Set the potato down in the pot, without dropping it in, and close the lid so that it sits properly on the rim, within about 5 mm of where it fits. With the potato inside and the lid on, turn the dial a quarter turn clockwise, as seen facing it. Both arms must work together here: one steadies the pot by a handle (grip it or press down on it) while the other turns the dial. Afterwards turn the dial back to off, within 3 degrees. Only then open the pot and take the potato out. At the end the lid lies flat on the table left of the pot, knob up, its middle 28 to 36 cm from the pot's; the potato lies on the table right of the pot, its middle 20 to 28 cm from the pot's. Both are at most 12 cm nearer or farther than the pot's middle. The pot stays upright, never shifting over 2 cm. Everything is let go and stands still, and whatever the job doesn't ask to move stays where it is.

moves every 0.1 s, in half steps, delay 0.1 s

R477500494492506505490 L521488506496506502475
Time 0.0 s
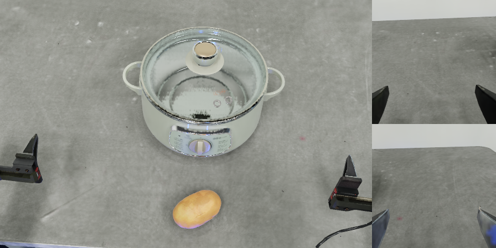C556 R576625317513525596599499487089 L425627329511527596599502489088

R455500488485514509490 L543474514492512505475
R450500480481524512494 L556456521492514505485
R460500478481534514500 L556452523492512505500
R458498478483534514500 L558456523492512503500
R454496478483534516500 L560460523490514503500
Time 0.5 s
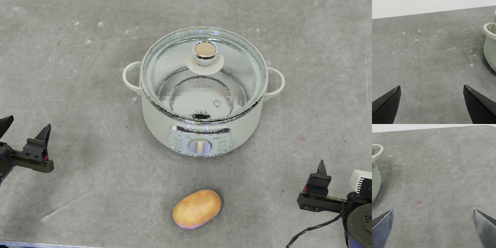C556 R562625314517540590598502480080 L437622332520536591597505477064

R452498478484532518500 L560462523490514503500
R452502478484532518500 L562464522488514505500
R452504478483530516500 L564472520486514505500
R450506478483530516500 L564474520486516505500
R448508481479528514500 L564476520486516505500
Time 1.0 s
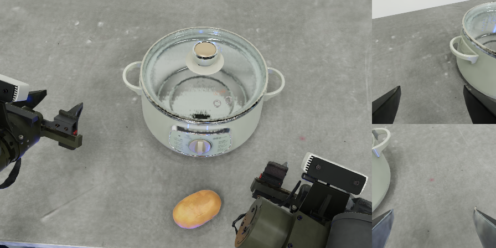C556 R547625309529556578592508461080 L452613337530545584593506464064

R446510481479526512500 L568476520486516505500
R446512481479524512500 L570480518486518505500
R446514481477524510500 L570484518486518505500
R446514483477524510500 L570486520486518505500
R446516485477524508500 L572486520487518507500
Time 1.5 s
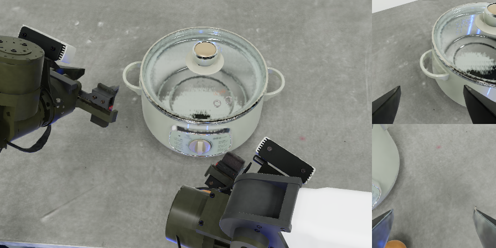C556 R531627306533572561581511443080 L467608343538555575587506452064

R449518487476522506500 L572488518487518507500
R451520486476520506500 L570492518487518507500
R455520488478520506500 L566494516486516505500
R459518488480520504500 L564494516486516505500
R463518489480518504500 L562496514486516505500
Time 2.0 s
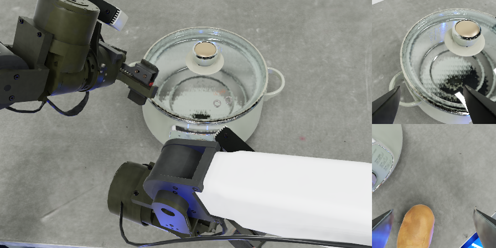C556 R515631304532585542570509430080 L483604348544563564580503441064

R469516491482516502500 L555498511489514507500
R485512493488512499500 L535502505492510505500
R489512493490510497500 L528502503494508505500
R491510493490510497500 L529502507494508505500
R489512493490510497500 L533500507494508503500
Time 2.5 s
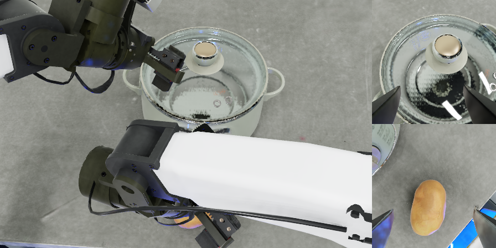C556 R506634302530591530563505423080 L493603351547568556575502434064

R499508494491506495500 L522504502494508503500
R501508494491506495500 L518504500494506503500
R502508496493506495500 L518504502496506502500
R502508496493506495500 L518504504496506502500
R502508496493506495500 L520502502496506502500
